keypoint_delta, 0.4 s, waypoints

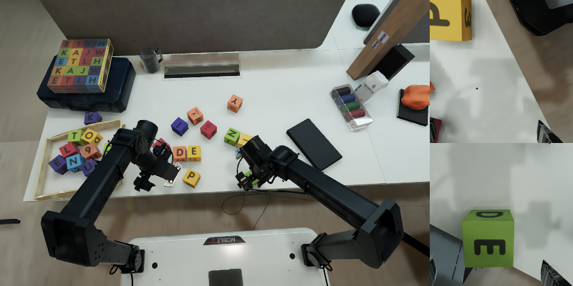R 139 792 235, -9 98 16, 84 -1 55, 77. L -190 773 230, 15 99 -8, -43 -1 -90, 76. Camera 886, 0 91 41, 100 0 0

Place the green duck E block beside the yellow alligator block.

R496560504504499499496501495 L496504497496500496505499501
